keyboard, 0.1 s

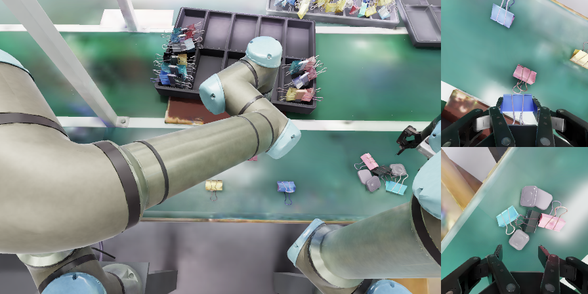R 572 695 284, 9 99 -8, -63 12 77, 65. L 93 698 386, 0 100 -7, -91 -3 -42, 52. Camera 777, 0 90 43, 100 0 0

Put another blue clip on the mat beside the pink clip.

L> d23 f1 s11 e5 l1 x40
